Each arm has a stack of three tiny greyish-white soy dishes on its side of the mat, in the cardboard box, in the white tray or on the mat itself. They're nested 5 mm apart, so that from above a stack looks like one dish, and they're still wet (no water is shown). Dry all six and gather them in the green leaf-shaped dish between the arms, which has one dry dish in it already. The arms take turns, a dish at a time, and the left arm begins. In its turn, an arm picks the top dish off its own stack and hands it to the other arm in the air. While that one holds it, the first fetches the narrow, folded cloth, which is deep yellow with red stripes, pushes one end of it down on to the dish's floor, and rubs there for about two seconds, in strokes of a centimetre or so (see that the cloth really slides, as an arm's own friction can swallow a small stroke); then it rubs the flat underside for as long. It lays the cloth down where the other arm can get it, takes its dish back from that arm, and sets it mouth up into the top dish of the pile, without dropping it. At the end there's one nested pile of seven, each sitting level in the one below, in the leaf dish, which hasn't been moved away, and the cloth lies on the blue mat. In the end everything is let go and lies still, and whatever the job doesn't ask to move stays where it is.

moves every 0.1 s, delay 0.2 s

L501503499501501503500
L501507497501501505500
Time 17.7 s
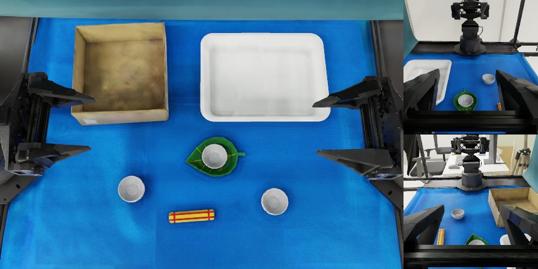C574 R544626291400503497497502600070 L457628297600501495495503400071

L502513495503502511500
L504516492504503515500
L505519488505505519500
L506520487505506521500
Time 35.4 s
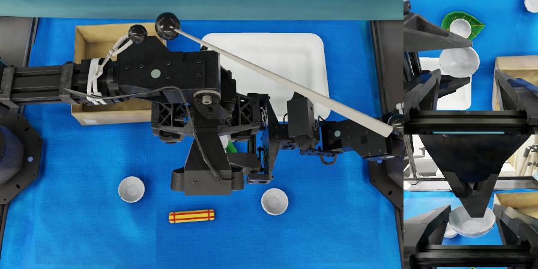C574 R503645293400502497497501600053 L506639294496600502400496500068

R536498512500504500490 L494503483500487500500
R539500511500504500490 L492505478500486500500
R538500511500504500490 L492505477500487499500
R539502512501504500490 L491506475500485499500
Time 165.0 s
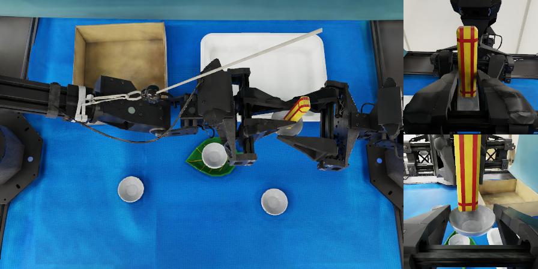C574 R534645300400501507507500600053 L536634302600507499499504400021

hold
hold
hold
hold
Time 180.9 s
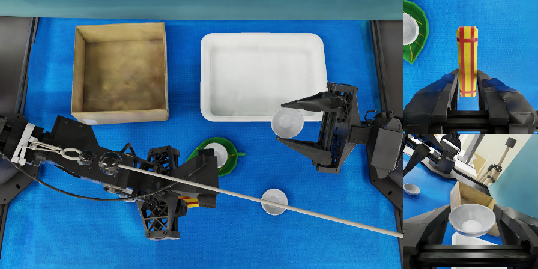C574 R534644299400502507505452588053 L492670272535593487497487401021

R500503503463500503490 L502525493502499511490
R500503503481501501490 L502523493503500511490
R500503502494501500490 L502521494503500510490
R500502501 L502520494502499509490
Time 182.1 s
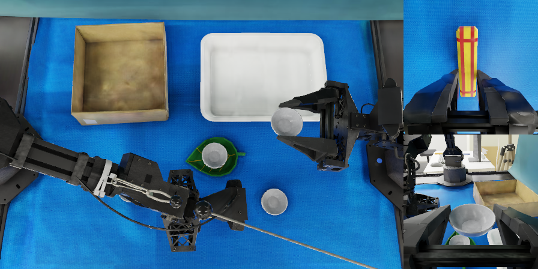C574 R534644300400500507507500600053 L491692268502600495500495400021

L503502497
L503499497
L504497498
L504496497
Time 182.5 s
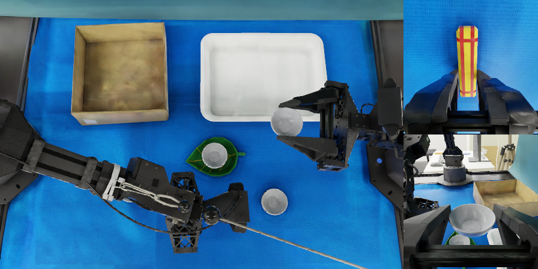C574 R534645300400500507507500600053 L491695268498600496501496400021

L503496497
L503497498
L503497497
L503497498
L502497498
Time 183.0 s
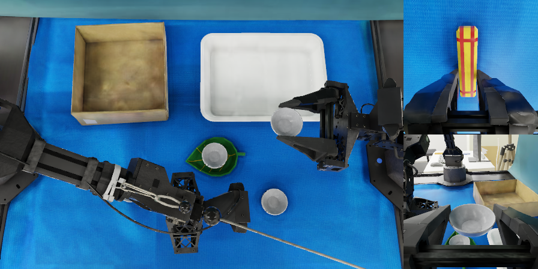C574 R534645300400500507507500600053 L491695268498600496501496400021

L501497500
L501497500
L502497501
L501498500
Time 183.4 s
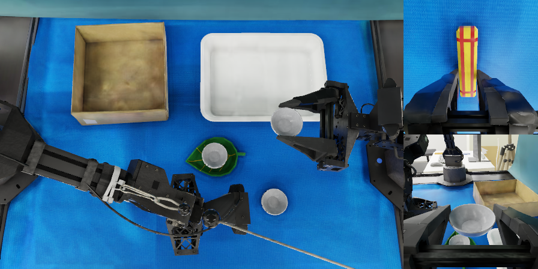C574 R534645300400500507507500600053 L492695267499600496501496400021

L501497501
L500498500
L501498501
L500498501
hold
L501498500
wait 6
L500500501500500501526
L500500500500500501526
L500500500500500501521
hold
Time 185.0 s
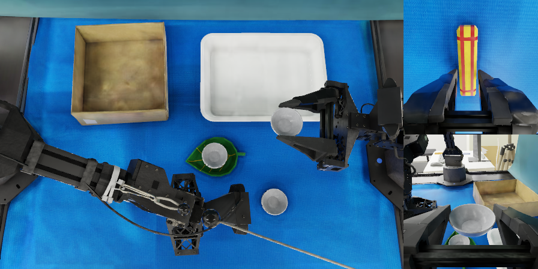C574 R534645300400500507507500600053 L492694267499600496501496400034

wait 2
L499502500
L500497501
L500492501
L500481502500505500500
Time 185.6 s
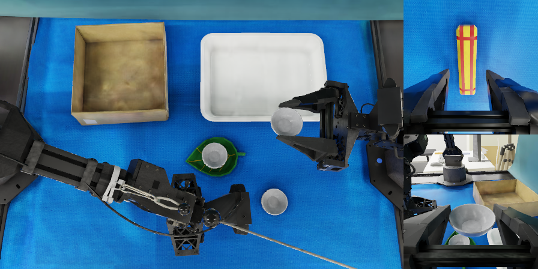C574 R534645300400500507507500600053 L492694267499600496501496400046

L501471502500508499500
L503463504500514499525
L504461506500518499525
L504461508500521499514
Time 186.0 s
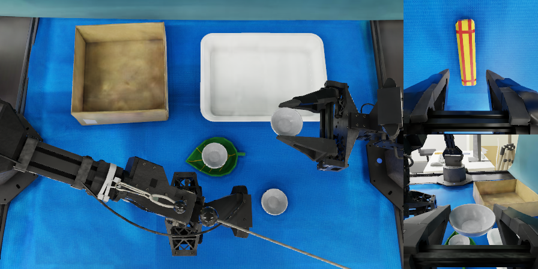C574 R534645300400500507507500600053 L492688267498600496494496400051

L503462508500522499500
L503462509500522499500
L503462508500521499500
L502462508500521500500
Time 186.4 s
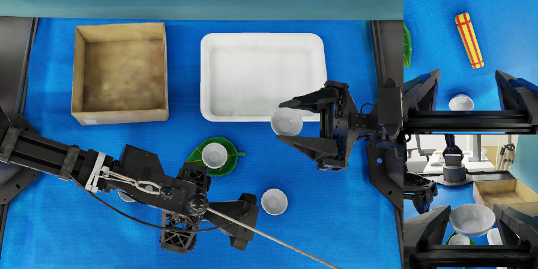C574 R534645300400500507507500600053 L494676269497600497467496406070

L502462507500522500500
L503462508500522499500
L503461507500522499500
L503463509500521499500
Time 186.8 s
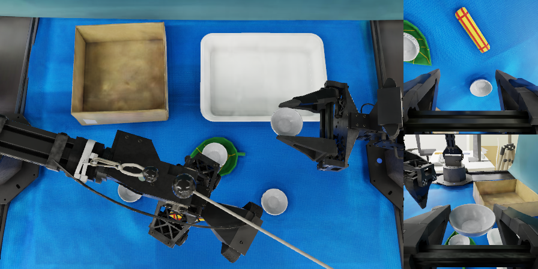C574 R534645300400500507507500600053 L495665271496600498445496417070

L503464510500521500500
L505468516500521499500
L506472520500522499500
R496500499 L508477526499521500500
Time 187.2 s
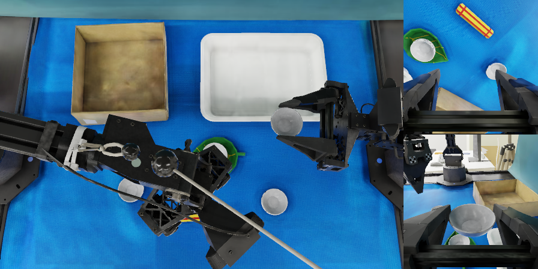C574 R534645300400500507507500600053 L497652273495600500421496438070

R492500498 L510479529499521500500
R478498495500498500490 L510484530500520500500
R465495491500496501490 L510489529500519501500
R467493491500496502490 L508495520500514501500
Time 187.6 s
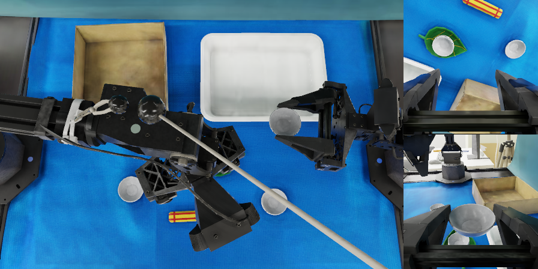C574 R533646300400502508508501600053 L501643281497600501407498463070

R466492490500496503490 L507498518500512502500
R462492490500496503490 L507498516500513502500
R456491488500495503490 L507497518500514501500
R470492491500497502490 L505499513500509501500
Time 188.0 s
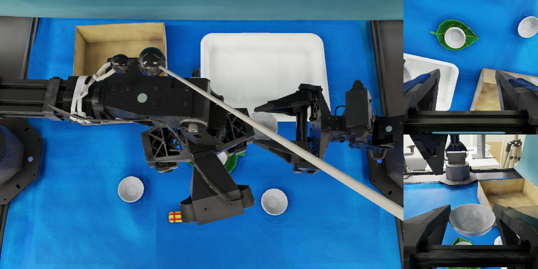C574 R522647299400503504504501600053 L504639288497600502402498482070

R472492491500497502490 L503504510500507501500
R472492491501497502490 L503507506500508502500
R471492491501497502490 L503507506500508502500
R475492492501498502490 L503507506500506501500
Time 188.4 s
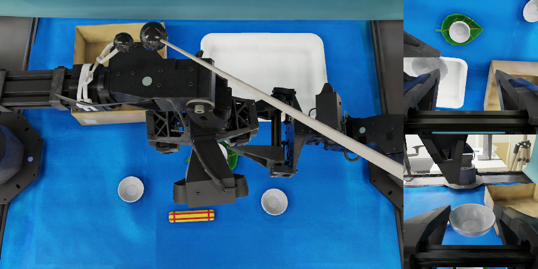C574 R511647296400503501501501600053 L505638291498600503400498495070

R480491493501498502490 L502507505499505501500
R483490493500498503490 L501511503499503501500
R486491494500498503490 L500513502499502502500
R488490494501498503490 L499515501500502502500
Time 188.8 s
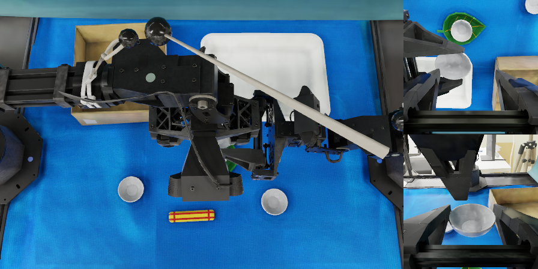C574 R504647295400503500500501600053 L506638292498600503400498502070

R488489494501498503490 L499515500500502502500
R490489493501498503490 L499514500
R493490494 L498514500
R495490495 L498514500
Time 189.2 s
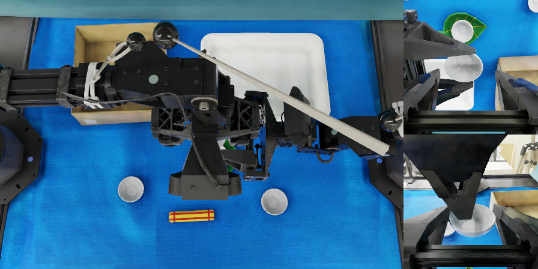C574 R501647294400503499499501600053 L506641293499600503400498504070

R497490496 L498510500
R497491496 L498507500
R497490496 L498506500
R497490496 L498505500
